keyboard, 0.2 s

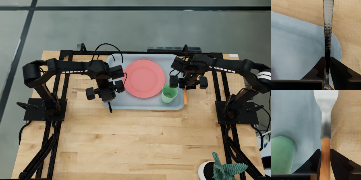R 268 961 432, 0 100 -4, 100 0 -4, 12. L -142 965 382, 6 98 -21, -96 0 -27, 5. Camera 1043, 0 92 40, 100 0 0

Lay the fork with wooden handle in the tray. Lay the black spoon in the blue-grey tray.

R> a5 f4 w28 q2 x12 L> d9 f3 w28 e5 x5
